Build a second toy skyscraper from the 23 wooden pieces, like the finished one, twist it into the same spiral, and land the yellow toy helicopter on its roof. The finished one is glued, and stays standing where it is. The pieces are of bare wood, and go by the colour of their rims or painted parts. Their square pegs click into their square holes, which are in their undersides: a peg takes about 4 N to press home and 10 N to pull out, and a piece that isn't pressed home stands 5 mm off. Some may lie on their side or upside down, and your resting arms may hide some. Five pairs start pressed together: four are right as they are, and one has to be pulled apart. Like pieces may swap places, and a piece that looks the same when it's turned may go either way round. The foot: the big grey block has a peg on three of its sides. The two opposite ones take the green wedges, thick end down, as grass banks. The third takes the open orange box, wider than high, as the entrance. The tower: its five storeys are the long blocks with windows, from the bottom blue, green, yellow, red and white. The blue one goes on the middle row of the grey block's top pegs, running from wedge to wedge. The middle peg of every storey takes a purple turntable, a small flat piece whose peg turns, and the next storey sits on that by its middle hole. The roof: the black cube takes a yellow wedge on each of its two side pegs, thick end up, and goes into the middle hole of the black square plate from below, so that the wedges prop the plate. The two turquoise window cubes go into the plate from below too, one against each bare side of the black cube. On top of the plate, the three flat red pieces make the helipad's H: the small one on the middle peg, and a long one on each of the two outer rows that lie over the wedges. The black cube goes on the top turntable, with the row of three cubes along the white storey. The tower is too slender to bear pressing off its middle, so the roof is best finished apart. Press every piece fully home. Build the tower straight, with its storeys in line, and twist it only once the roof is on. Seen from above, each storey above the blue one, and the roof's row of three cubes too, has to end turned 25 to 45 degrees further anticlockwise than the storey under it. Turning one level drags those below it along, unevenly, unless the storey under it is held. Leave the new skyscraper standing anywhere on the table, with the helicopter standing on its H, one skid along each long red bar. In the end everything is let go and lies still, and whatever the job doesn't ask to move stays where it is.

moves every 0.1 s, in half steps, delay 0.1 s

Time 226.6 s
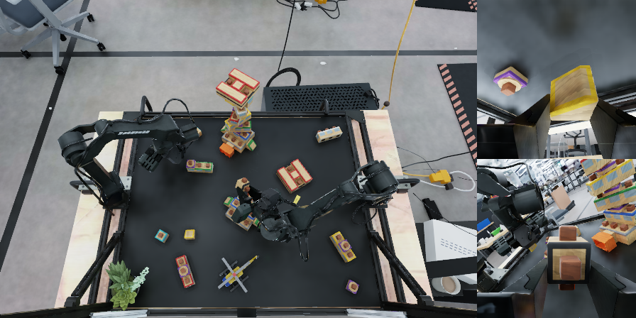C566 R500717323439511579571552548031 L421739367456586524451499413031

hold
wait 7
L504498500504498497490
L516492500507494492490
L534486500510490485490
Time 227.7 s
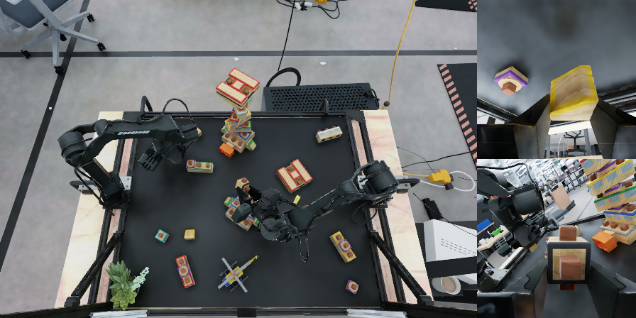C566 R500717323439510579571552548031 L422739367457586525452502412031

L548478499516482479490
L562472495520476472490
L570464493522472464490
L576458489519470460490
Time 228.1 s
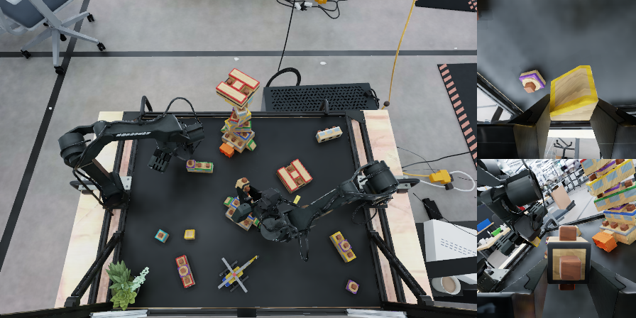C566 R500717323439511579571552548031 L433734367468589532468521408031

L580454482517468457490
L581450476515466456490
L577448471511468456490
L572446469508468456490
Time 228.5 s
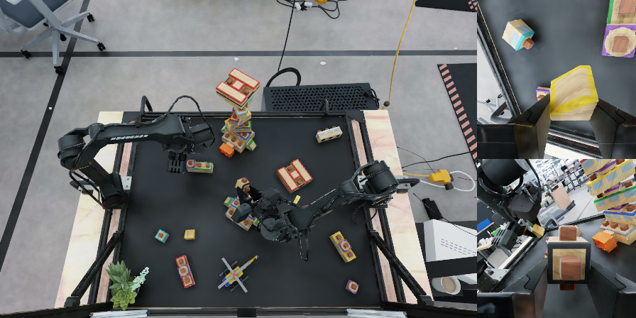C566 R500717323439510579571552548031 L449724363487592537499537407031

L564450466504470459490
L554454468501474464490
L543462471498480470490
L531472476499484477490
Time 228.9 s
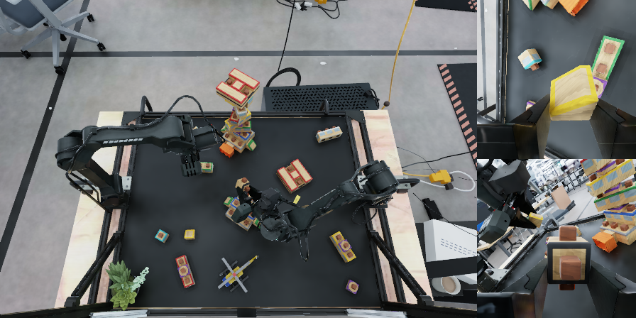C566 R500717323439510579571552548031 L460715357503592538524537410031

L519482485499490486490
L508494493498496495490
hold
hold
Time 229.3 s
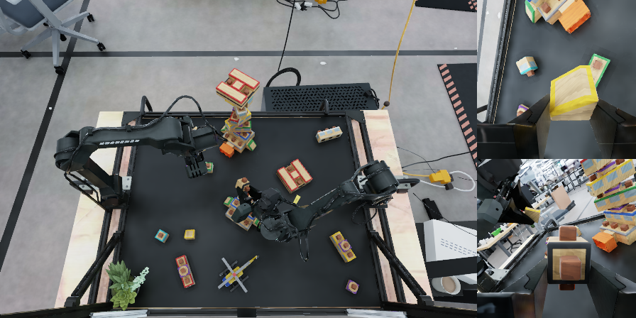C566 R500717323439510579571552548031 L462713355507592538531534411031

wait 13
L506500497499498497490
L528498490497494489490
L556492481492488477490
L579488468488480468490
L596488457483476461490
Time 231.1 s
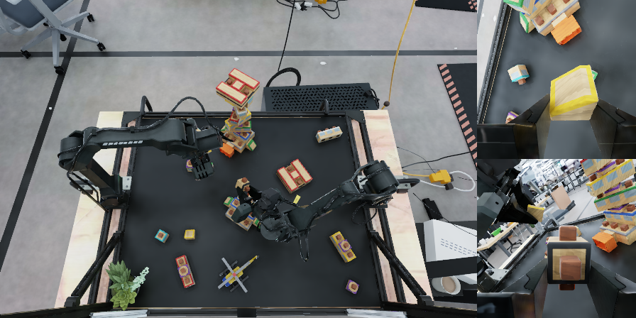C566 R500717323439510579571552548031 L472712351516592535542526413031

L606486444479476459490
L607484438475476459490
L604480434472476460490
L595480434470478463490
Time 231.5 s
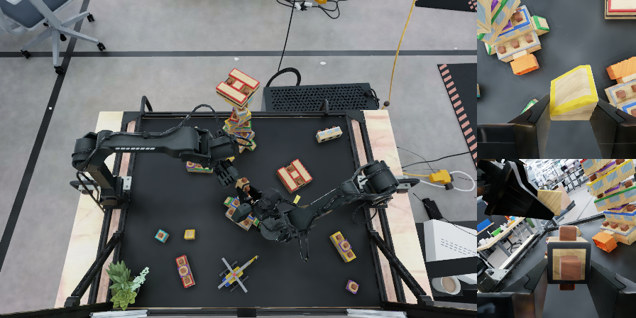C566 R500717323439510579571552548031 L493710339537590525560498420031

L581482439473482470490
L558486452477488479490
L534490471486492488490
L514494487494496494490
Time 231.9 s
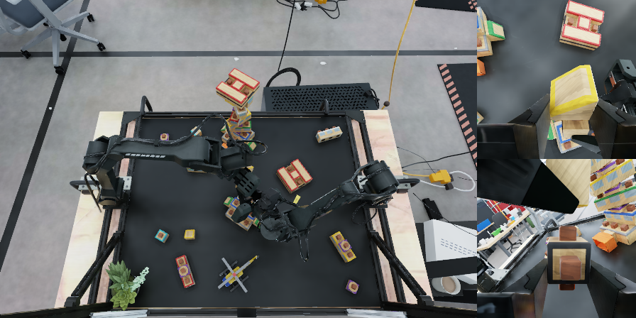C566 R500717323439510579571552548031 L505708330548586516566476428031

L504496497
hold
hold
hold
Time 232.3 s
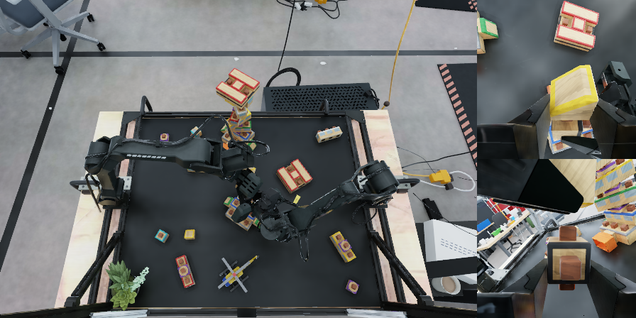C566 R500717323439510579571552548031 L506708329549586516566476429031

L497508496
L496516491
L495516493
L497510494
L497506496
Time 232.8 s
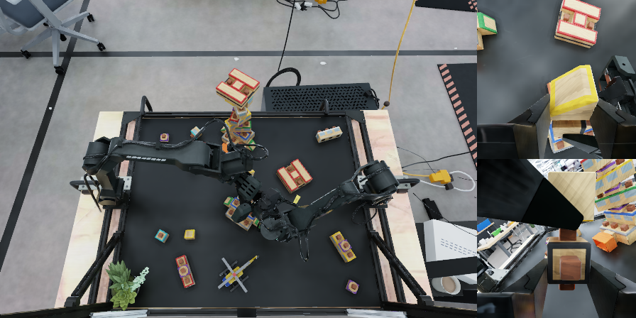C566 R500717323439510579571552548031 L505711328549586516566476429031

L499504497
L500504496
L497504496
L497510496
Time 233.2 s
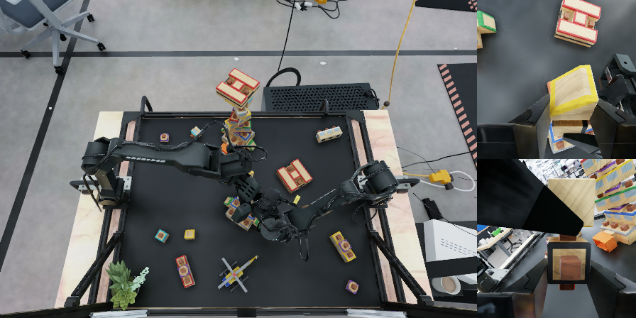C566 R500717323439511579571552548031 L505711327549585517566476429031

L496508495
L495510493
L496514491
L496514495
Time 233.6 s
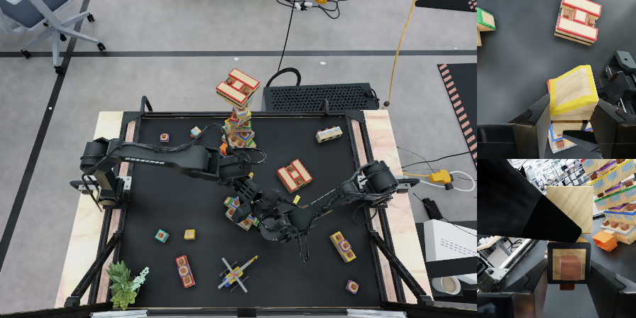C566 R500717323439511579571552548031 L504712326550585517566476429031

L498510492
L497512494
L498508495
L496510498
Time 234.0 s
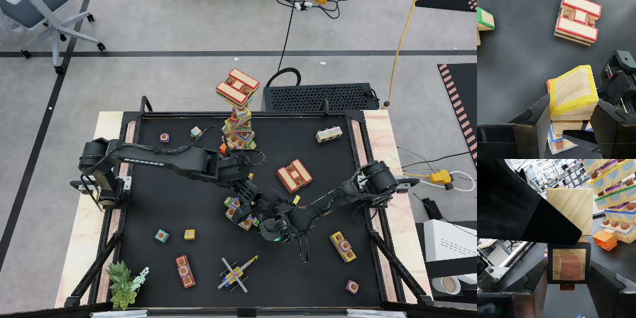C566 R500718323439511578571551548031 L504713326550585518566475429031

L497510496
L496510498
L496508498
L496508498
L497510496
L497506496
L497506496
L499506497
L499508497
L497508496
L496508495
L497508496
L499506497
L498506499
L499506497
L496508498
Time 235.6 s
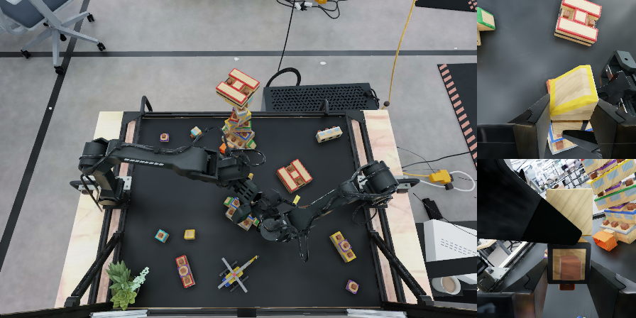C566 R500718323439511578571552548031 L504713326550585518566475429031

L496508498499500502514
L498506499499502502512
L498508499501502503510
R501506498
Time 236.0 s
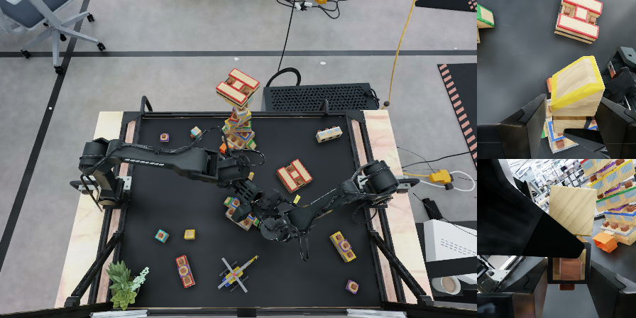C566 R500717323439510579571552547031 L504714326550585517566475429041

hold
hold
L497500496489504512500
L496498498481508522500
L495496497476510528500
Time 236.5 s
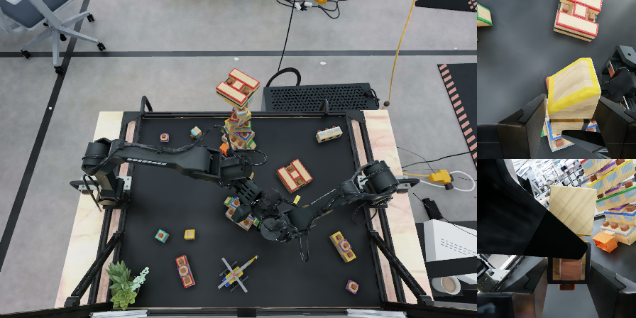C566 R500717323439510579571552548031 L503714326543590510566476429041

L494496499477508526500
R502504501 L495492497477508526500
R501502498 L495494497477510526500
L496494498487506516500
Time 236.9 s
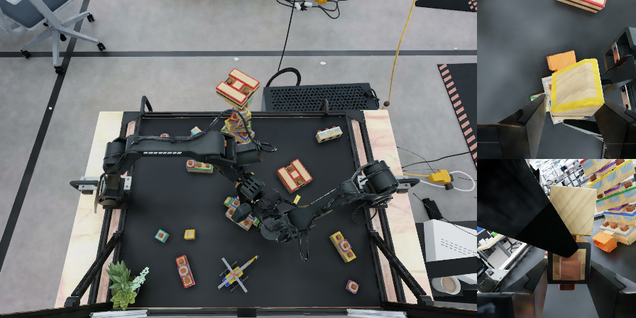C566 R501717323439510579571552548031 L502713325526596493567477429041

L498498499495502504500
hold
hold
hold
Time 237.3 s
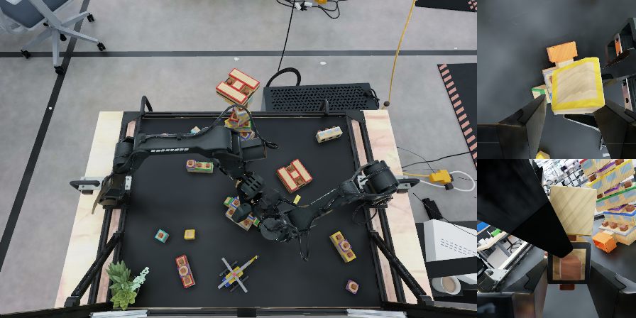C566 R501717323439510579571552548031 L502713325523597491567477429041

hold
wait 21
L505492503
L509486505
L507490504
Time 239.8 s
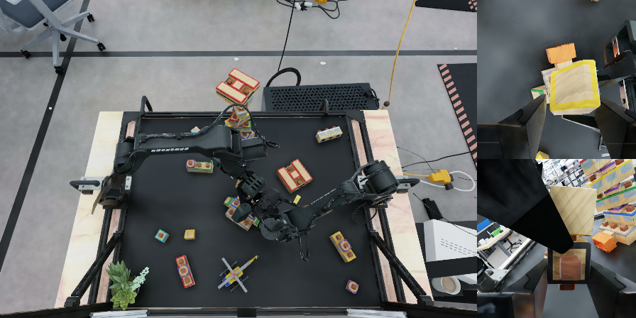C566 R501717323439510579571552548031 L503711326524597491566477429041

L502496501
hold
hold
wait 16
L502500501500500500460
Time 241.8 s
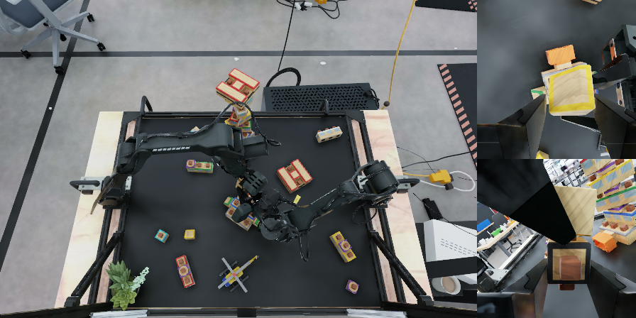C566 R501717323439510579571552548031 L503711326524597491566477429041

L501498503500500500460
L500500500500500500470
L499502497500500500470
L500500500500500500470
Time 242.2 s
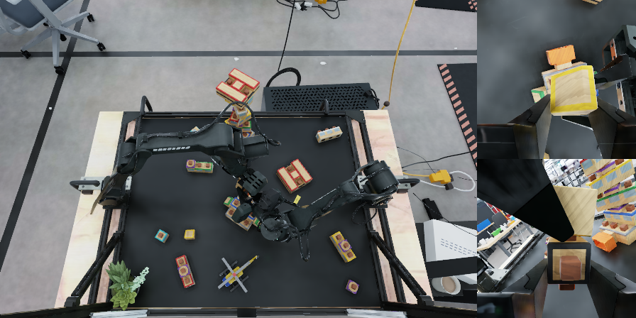C566 R501717323439510579571552548031 L503711326524597491566477429031

hold
hold
hold
hold
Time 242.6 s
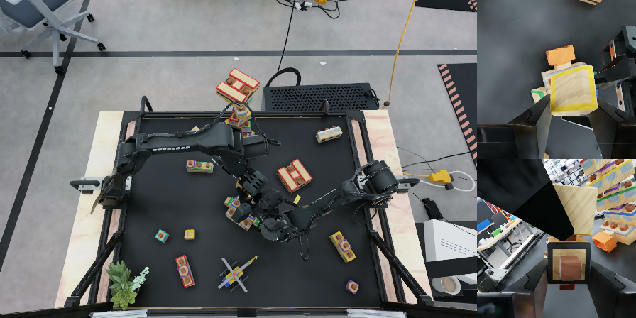C566 R501717323439510579571552548031 L503711326524597491566477429031

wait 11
L500500500507498495490
L499500502513496489490
L497506501511498492490
L498502499
L496506498
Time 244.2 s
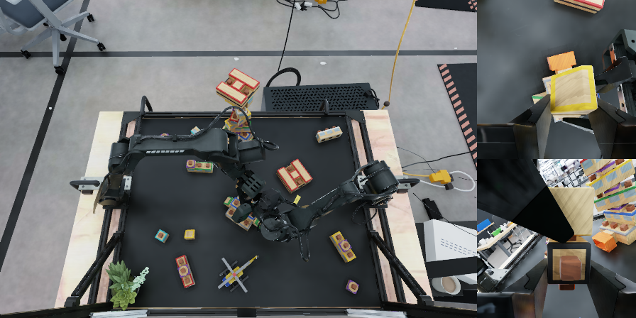C566 R501717323439510579571552548031 L503711326529596497566478428031

L498508495
L497510494
L495512493
L496512495
